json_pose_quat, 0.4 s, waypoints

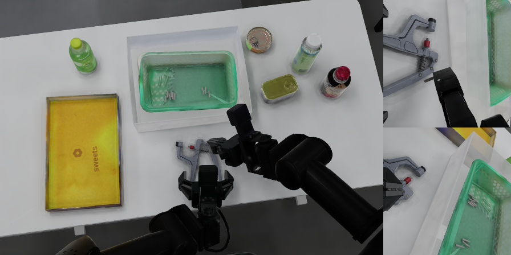R 459 -58 63, 35 59 -72, 54 -76 -36, 3. L 395 -32 24, 76 -4 -64, -6 -100 0, 105. Camera 144 24 1368, 27 -2 -96, -7 -100 0
{"right": {"position": [0.459, -0.058, 0.063], "rotation": [0.265, -0.901, -0.224, -0.262], "gripper": 0.003}, "left": {"position": [0.395, -0.032, 0.024], "rotation": [0.010, 0.906, -0.028, 0.422], "gripper": 0.105}}

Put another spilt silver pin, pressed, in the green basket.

{"right": {"position": [0.472, -0.019, 0.058], "rotation": [0.307, -0.876, -0.232, -0.291], "gripper": 0.000}, "left": {"position": [0.401, -0.034, 0.022], "rotation": [0.014, 0.906, -0.025, 0.423], "gripper": 0.106}}
